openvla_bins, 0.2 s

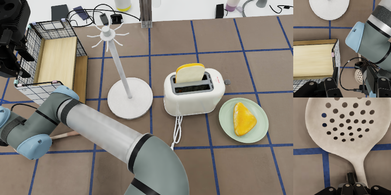R -411 190 804, 5 42 90, 1 -91 42, 0. L -306 -80 487, 6 42 90, 4 90 -43, 48. Camera 803, -6 -42 -90

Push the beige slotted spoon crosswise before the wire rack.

127 122 131 129 133 136 1 128 128 128 128 128 128 140
